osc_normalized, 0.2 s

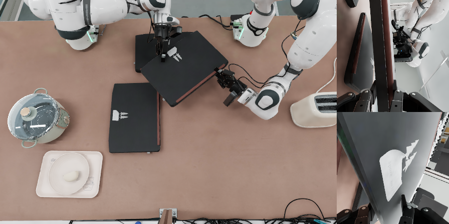R 237 -19 146, 88 -3 -47, 45 36 82, 45. L 298 266 130, -69 -72 4, -3 8 100, 29. Camera 854 30 1052, -34 -1 -94, 1 100 -2

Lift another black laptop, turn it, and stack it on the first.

[-0.158, -0.033, -0.028, 0.012, -0.012, -0.118, 0.79, -0.034, -0.062, -0.009, 0.009, -0.017, -0.117, 1.00]
